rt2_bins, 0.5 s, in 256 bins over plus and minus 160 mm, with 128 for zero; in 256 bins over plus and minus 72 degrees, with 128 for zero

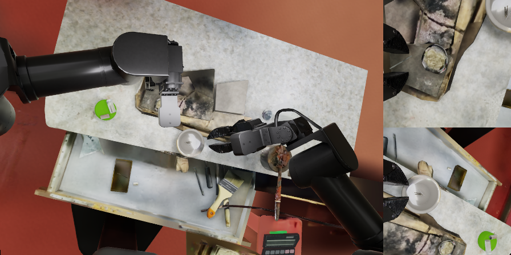R 331 -170 113, -22 45 -87, 89 45 0, 17. L 457 15 57, 0 0 -100, -27 96 0, 29. Camera 297 73 860, 8 -22 -97, 22 -95 23

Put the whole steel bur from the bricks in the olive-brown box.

0 128 128 128 128 128 128 212 129 127 127 128 128 128 200
